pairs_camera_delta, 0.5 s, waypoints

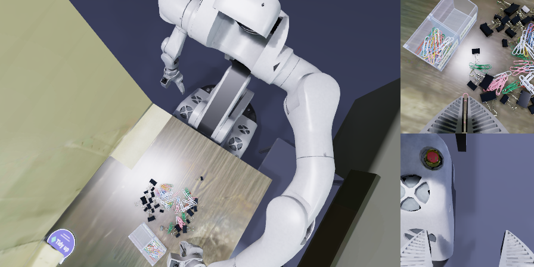R -164 -297 1357, -5 26 96, -84 -54 10, 119. L -75 482 905, -30 10 95, 26 -95 18, 5. Base. Camera 1047, 0 -18 -98

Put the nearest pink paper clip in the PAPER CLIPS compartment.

R: position x=+0 y=+0 z=+0 | L: position x=-1 y=+0 z=-3 rotation rx=-0.1 ry=-0.1 rz=+0.1 grip=-1
